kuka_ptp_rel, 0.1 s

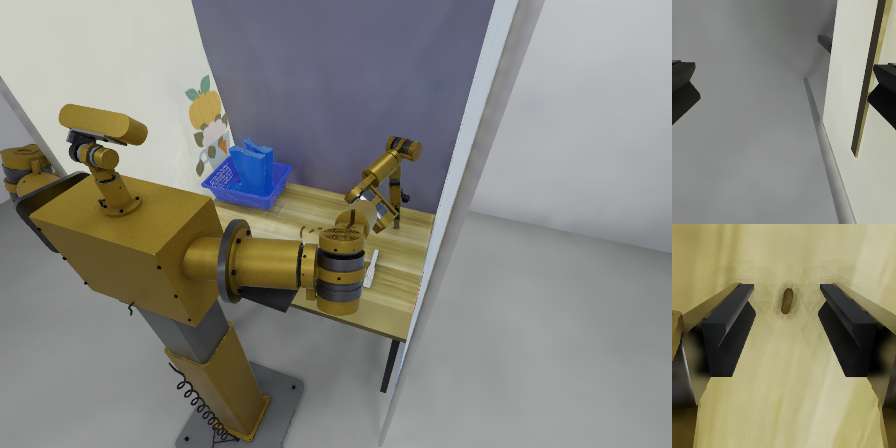R joints -28 78 132 -41 -39 89 58, 646 -485 42, 8 -14 -99, -98 -20 -5, 40. L joints 21 45 -57 -112 -91 135 -75, 344 487 164, -2 0 -100, 0 -100 0, 91. Camera -390 -581 995, 68 24 -69, 33 -94 0

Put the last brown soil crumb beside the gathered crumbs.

R: PTP_REL {A1 -0.43, A2 0.14, A3 0.03, A4 -0.05, A5 0.25, A6 -0.41, A7 0.09}
R: GRIP(41.5)
